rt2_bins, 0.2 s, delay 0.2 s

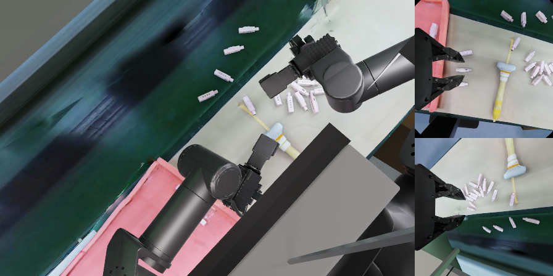R 364 -421 154, 23 -36 -90, 94 -15 31, 49. L 249 -96 41, 4 -20 -98, -98 -21 0, 42. Camera 160 135 1331, 18 -19 -96, -73 -69 0

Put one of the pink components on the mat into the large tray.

0 128 128 128 128 128 128 136 128 124 119 126 126 130 178
